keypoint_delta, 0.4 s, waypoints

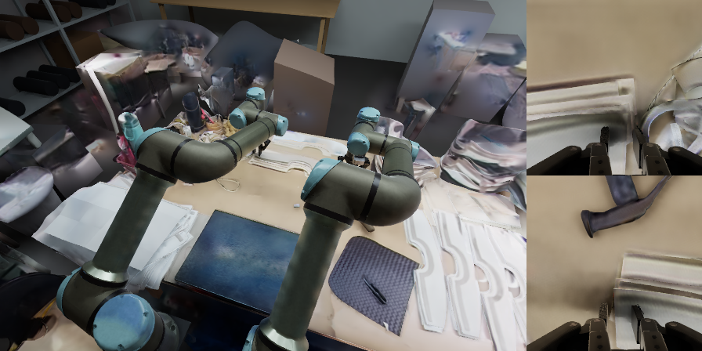R 388 837 816, -1 100 0, -98 -1 19, 28. L -30 835 968, 0 100 0, -89 0 46, 28. Camera 866, 0 72 69, 100 0 0

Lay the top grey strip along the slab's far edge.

R500503500504500499496500501 L500502500496500502504500498
